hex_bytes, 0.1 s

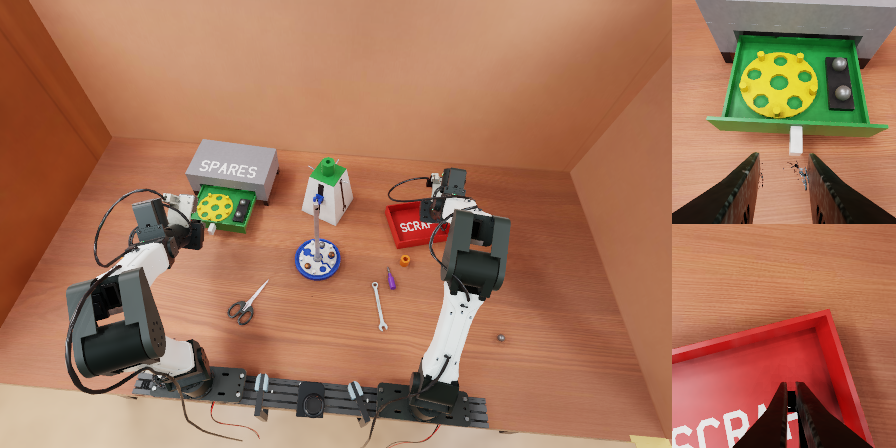R 307 881 632, 4 84 54, 100 0 -6, 7. L -343 804 522, 10 67 74, 99 0 -13, 30. Camera 920, 2 83 55, 100 -2 0

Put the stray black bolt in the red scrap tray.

8078057FA800800800FFF800800800800800800AE4
